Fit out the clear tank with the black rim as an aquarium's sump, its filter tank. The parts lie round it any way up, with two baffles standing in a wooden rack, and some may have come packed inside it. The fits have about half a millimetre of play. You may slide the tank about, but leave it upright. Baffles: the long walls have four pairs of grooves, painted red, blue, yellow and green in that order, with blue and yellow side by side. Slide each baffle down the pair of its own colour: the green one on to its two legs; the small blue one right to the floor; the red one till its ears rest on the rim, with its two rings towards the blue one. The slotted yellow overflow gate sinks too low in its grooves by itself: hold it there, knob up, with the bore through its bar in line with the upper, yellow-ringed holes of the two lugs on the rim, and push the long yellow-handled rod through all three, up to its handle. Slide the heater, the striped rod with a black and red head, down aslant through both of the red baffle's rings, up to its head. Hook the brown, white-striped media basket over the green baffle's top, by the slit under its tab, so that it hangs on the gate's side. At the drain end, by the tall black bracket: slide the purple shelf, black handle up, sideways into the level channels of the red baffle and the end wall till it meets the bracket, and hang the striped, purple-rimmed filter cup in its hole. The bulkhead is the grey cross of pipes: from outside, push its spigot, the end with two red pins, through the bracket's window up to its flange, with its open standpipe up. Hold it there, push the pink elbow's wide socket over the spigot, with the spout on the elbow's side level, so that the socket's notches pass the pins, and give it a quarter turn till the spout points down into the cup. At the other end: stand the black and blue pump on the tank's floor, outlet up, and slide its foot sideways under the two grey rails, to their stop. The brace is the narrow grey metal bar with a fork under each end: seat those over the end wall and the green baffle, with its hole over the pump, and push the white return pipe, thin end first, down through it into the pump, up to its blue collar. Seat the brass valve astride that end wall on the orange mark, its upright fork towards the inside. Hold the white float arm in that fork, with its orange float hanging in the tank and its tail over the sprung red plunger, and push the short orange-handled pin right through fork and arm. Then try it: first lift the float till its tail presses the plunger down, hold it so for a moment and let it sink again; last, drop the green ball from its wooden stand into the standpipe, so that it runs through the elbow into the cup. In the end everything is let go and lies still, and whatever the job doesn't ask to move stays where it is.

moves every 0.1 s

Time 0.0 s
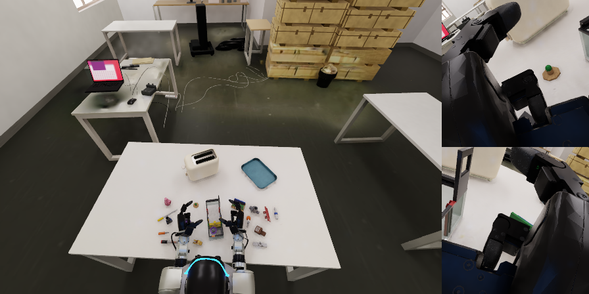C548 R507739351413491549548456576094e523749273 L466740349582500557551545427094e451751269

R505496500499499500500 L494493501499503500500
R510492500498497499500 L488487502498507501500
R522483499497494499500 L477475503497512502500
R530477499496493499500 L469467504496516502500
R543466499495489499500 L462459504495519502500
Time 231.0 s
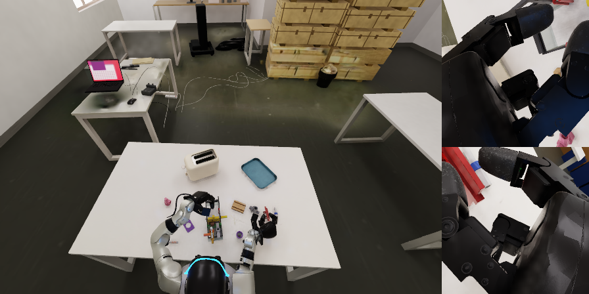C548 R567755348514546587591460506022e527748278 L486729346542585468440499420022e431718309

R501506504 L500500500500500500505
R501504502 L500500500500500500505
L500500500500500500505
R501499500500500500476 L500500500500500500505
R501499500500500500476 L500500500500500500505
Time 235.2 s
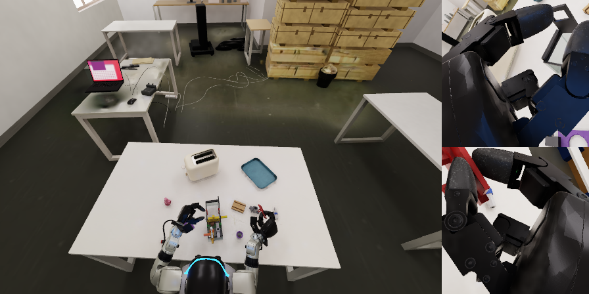C548 R558743347484544588585460535005e534748271 L478724339594532508492545411022e430743279

R465486492501477501499
R452483491502471501499
R442481490502467501499
R434479489502463501499
R431478488502461502499
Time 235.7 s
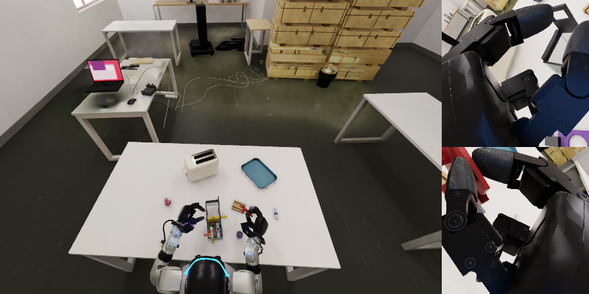C548 R534734344445541572559458569004e538747267 L478725339594532508492545411022e430743279

R431479487502460502499
R430478487503460502499
R433481488502463501499
R435484489501465501499
R448494492500475501499e491500520
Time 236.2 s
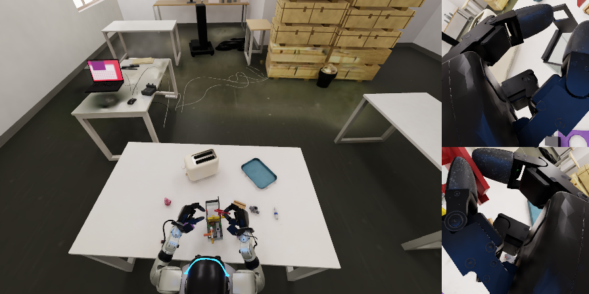C548 R504724340413538532513454588004e541745275 L478725339594532508492545411022e430743279

R461502495499484501499e487502513
R476509499498493501499
R485508501499497500499
R489508502
R491507503
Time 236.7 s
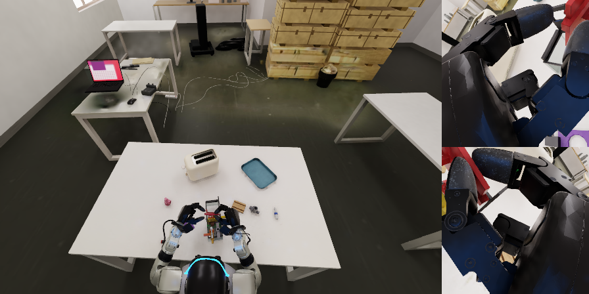C548 R494726339410538522502454589004e537746278 L478725339594532508492545411022e430743279

R492507503
R492506503
R495504502
R499503502
R501502503
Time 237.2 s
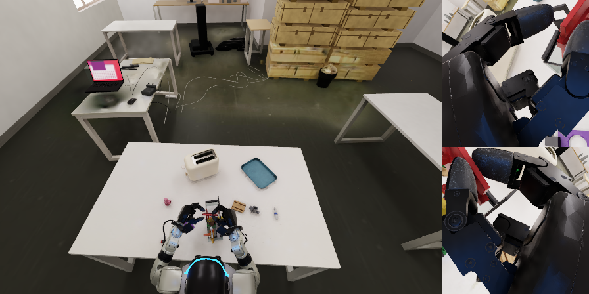C548 R491728339410538522502454589004e536746278 L478725339594532508492545411022e430743279

R502501503
R502502503
R502501502
R502501502
R502501501
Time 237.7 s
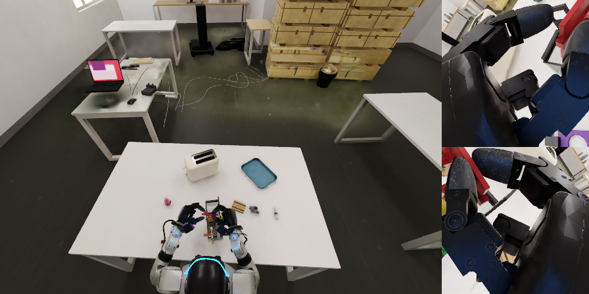C548 R491728339410538522503455589004e536746278 L478725339594532508492545411022e430743279

R501501501
hold
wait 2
L504501500
L507502500500499499500
L509503500
